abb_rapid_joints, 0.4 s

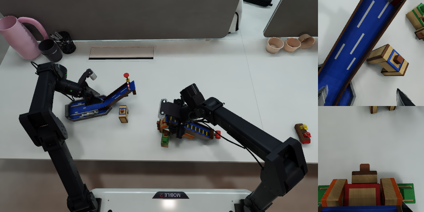R joints 35 101 77 -36 -26 -41, 318 0 116, 9 61 -78, 99 -14 0, 67. L joints 17 131 121 -89 45 68, 434 309 115, 6 -71 -70, -73 -51 46, 74. Camera 2 7 865, 46 4 -89, 1 -100 -4
T_ROB_R: MoveAbsJ [34.7,101.4,77.1,-35.8,-25.6,-41.2], vmax, fine, tool0;
T_ROB_R: g_MoveTo 67.2;
T_ROB_L: MoveAbsJ [16.5,131.4,120.9,-89.0,44.7,67.6], vmax, fine, tool0;
T_ROB_L: g_MoveTo 73.5;

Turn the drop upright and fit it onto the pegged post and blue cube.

T_ROB_R: g_MoveTo 26.5;
T_ROB_L: MoveAbsJ [18.8,132.9,117.3,-85.1,53.4,88.8], vmax, fine, tool0;
T_ROB_L: g_MoveTo 74.4;
